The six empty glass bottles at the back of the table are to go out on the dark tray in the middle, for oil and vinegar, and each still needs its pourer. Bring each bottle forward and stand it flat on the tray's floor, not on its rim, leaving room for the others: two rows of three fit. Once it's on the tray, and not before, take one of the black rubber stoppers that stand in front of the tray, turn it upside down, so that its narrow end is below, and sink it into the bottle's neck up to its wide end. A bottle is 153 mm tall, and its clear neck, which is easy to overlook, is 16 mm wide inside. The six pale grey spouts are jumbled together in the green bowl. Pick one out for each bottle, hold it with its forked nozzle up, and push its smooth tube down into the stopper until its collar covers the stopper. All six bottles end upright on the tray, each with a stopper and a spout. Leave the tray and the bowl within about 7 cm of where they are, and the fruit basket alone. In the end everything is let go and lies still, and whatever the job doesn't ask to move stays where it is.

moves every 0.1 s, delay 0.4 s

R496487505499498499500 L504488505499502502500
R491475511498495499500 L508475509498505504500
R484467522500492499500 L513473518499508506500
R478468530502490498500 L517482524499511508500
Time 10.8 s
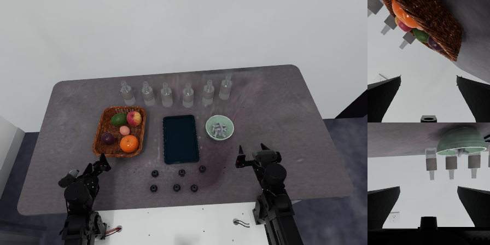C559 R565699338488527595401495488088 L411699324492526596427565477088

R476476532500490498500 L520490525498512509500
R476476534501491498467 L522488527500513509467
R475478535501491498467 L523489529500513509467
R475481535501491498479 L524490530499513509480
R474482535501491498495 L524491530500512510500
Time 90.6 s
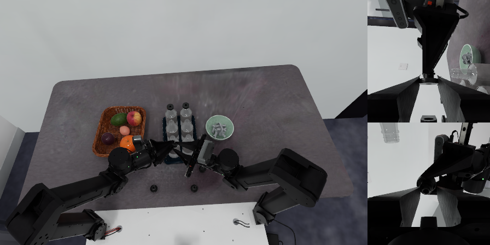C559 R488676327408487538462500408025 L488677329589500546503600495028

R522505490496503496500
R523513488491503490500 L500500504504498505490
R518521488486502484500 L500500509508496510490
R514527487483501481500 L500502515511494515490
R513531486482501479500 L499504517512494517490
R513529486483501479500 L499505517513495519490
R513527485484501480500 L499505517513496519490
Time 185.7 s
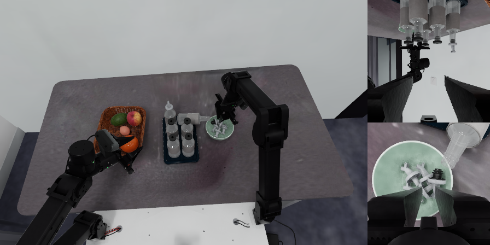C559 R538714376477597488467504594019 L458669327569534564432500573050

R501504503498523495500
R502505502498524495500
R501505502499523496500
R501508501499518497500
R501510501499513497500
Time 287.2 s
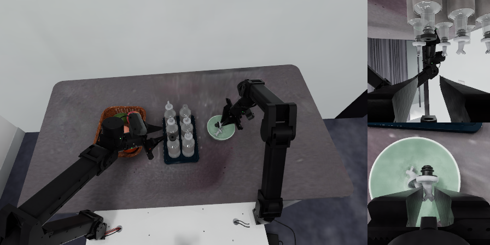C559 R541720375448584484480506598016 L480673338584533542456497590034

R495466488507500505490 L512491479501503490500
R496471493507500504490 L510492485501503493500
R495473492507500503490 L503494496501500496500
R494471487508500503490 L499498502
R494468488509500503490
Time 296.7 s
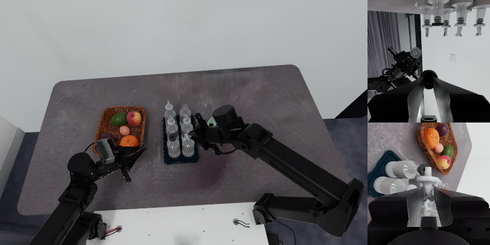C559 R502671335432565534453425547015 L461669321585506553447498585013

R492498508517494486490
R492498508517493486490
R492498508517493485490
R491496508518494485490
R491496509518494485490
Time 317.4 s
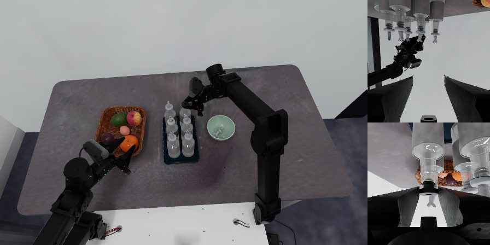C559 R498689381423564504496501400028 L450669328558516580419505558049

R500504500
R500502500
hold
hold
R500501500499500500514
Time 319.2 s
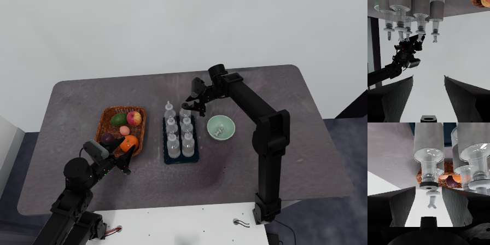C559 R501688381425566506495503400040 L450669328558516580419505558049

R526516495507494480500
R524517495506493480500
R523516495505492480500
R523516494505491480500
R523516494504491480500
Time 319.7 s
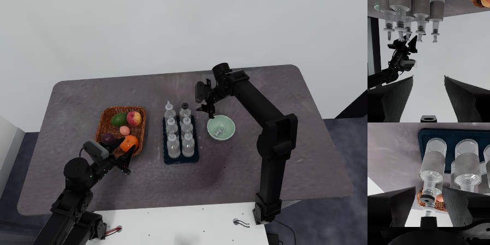C559 R512691380444582513503518402040 L450669328558516580419505558049

R522516494504491481500
R522515494503490481500
R522515494503490481500
R522514494502489481500
R521514495502489481500
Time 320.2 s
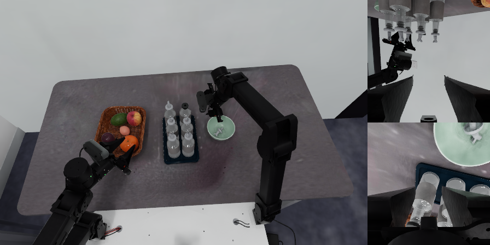C559 R523698379468593517521524405040 L450669328558516580419505558049

R521513495501489481500
R514510496500493487500
R512509496500494489500
R512510496499494489500
R512509496499493489500
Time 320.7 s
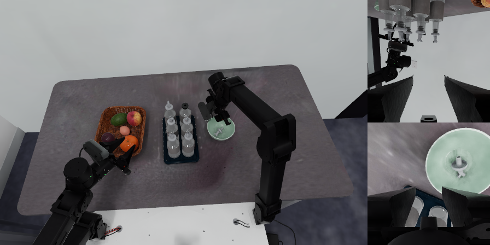C559 R532704378492598519543521412040 L450669328558516580419505558049

R509508497499495491500
R508508496499495492500
R508507496499496492500
R508507497499496492500
R508507497499496492500
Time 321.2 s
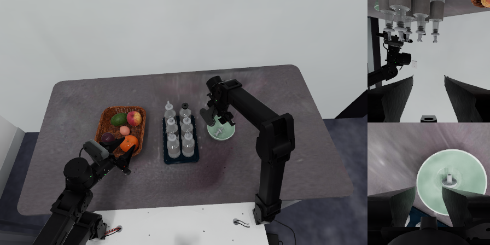C559 R538706378506598521554515417040 L450669328558516580419505558049

R507507497499496494500
R504504497499498496500
R502503498
R502502498
R501502498
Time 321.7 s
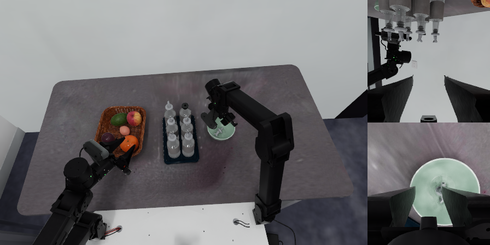C559 R541709377514597522560509421040 L450669328558516580419505558049

R501502497
R501502497
R501502498
hold
hold
hold
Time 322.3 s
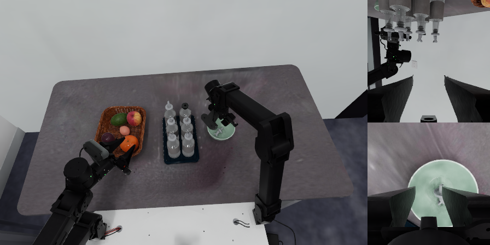C559 R541709377515596522561508421040 L450669328558516580419505558049

hold
R497506489
R493512478499499501500
R493517481
R494517490
R497518496
R497516498
R498509500
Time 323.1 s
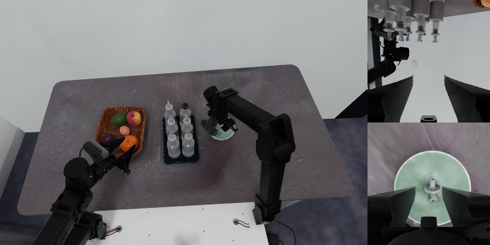C559 R541713371517597519563504423040 L450669328558516580419505558049

R499508502
R499509503
R500509503
R501508503
R501507503
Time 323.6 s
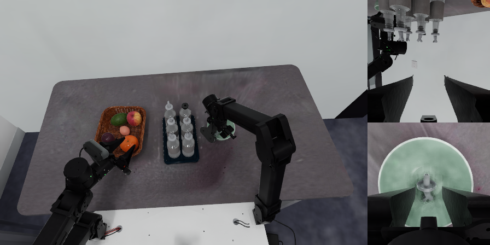C559 R540721368516597520563506423040 L450669328558516580419505558049

R501505502
R500505502
R501506503
R500505502
R500502501
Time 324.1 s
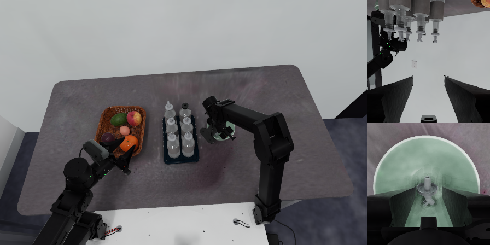C559 R540725369516597520562506422040 L450669328558516580419505558049

R499500501500500501460
R499500501500500501460
R500500501500500501468
R499500501500500501468
R499500500500500501468
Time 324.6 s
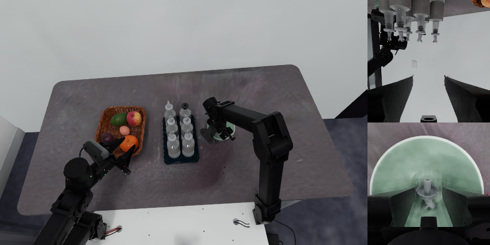C559 R541726369516597520562506422036 L450669328558516580419505558049

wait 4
R500495500
R499491499
R499483498500499500490
R499477498
R497463496501499500490
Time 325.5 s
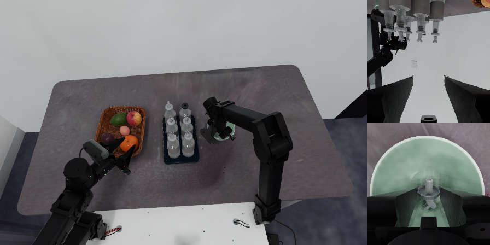C559 R541726369515597520562507422032 L450669328558516580419505558049

R496452494501499501490
R496461496503504506490
R497478497505510510490
R496489499505514513490
R493489502506515515490
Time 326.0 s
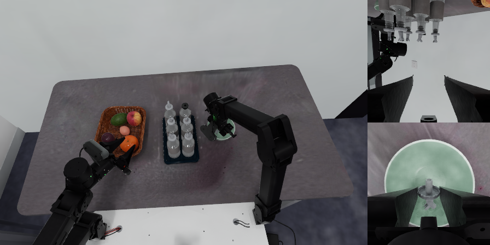C559 R539716369513597521563509423032 L450669328558516580419505558049

R491488504507514517490
R490488505507514518490
R490488506507514518490
R489488506506514518490
R489488506506513519490
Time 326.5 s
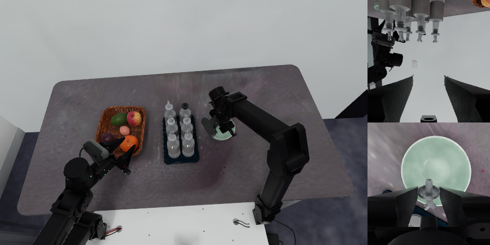C559 R537707368498596527548524416032 L450669328558516580419505558049

R488487507506513519490
R488487508505512520490
R487486508505512520490
R487486508505511521490
R486486508505510521490
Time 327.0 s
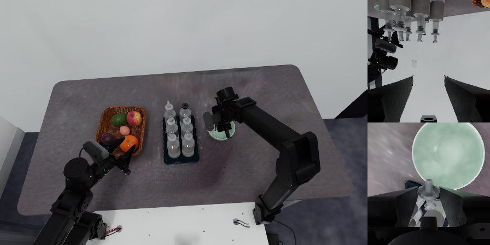C559 R532702369478591536521540411032 L450669328558516580419505558049

R486485509504509522490
R486484509504509522490
R486484509503508523490
R486484509503507523490
R485483510503505523490
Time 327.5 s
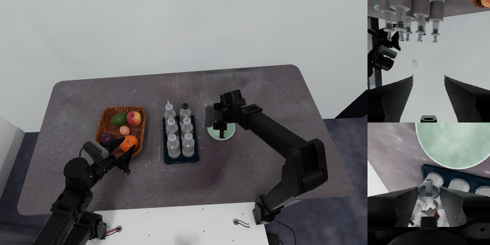C559 R526698371457579544494546412032 L450669328558516580419505558049

R485482510503504523490
R485482510502503523490
R485483509501502523490
R484482509500500523490
R484482509500499523490
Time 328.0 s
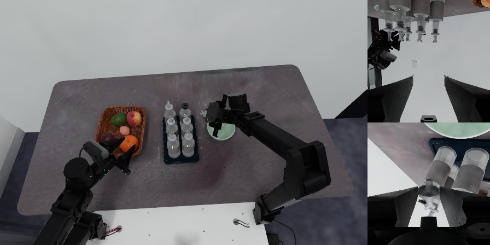C559 R520693373437560550470541414032 L450669328558516580419505558049

R483482509500497523490
R483481508500495523490
R483480508499493522490
R483480508498491521490
R482480509498489519490
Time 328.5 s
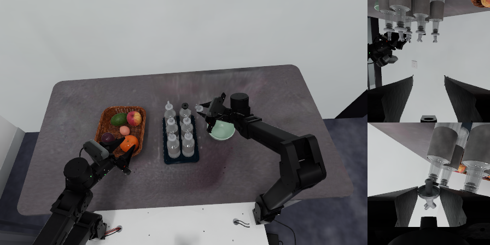C559 R512688376420535548459526412032 L450669328558516580419505558049

R483479509499488518490
R484482508498488514490
R487485506498490511490
R489488505499492508490
R492491504499494506490
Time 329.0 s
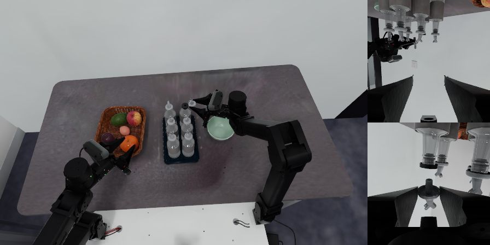C559 R504682378406510533468509406032 L450669328558516580419505558049

R494496503499496504490
R495500503500497503490
R495503504
R495503504500498502490
R496502503
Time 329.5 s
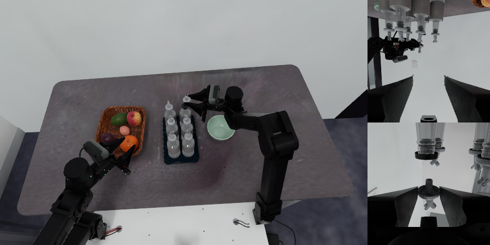C559 R499678380402497518482502402032 L450669328558516580419505558049

R498500503
R499497503
R499497503
R499497503
R499498503
